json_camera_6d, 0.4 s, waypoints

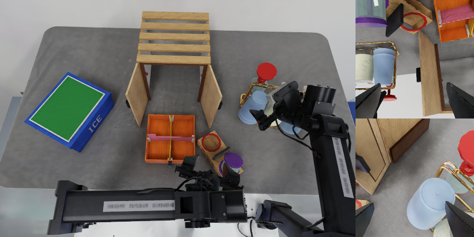R 274 -43 725, -39 -27 88, 82 -53 20, 81. L 94 121 631, 22 -37 90, -95 -30 11, 74. Camera 855, 1 -40 -92
{"right": {"position": [0.274, -0.043, 0.725], "rotation": [-0.412, -0.804, -0.429, 0.824, -0.530, 0.199], "gripper": 0.081}, "left": {"position": [0.094, 0.121, 0.631], "rotation": [-0.231, 0.879, 0.418, -0.948, -0.301, 0.108], "gripper": 0.074}}

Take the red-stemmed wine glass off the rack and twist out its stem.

{"right": {"position": [0.319, -0.138, 0.722], "rotation": [-0.202, -0.883, -0.425, 0.965, -0.254, 0.069], "gripper": 0.081}, "left": {"position": [0.094, 0.121, 0.631], "rotation": [-0.231, 0.879, 0.418, -0.948, -0.301, 0.107], "gripper": 0.074}}
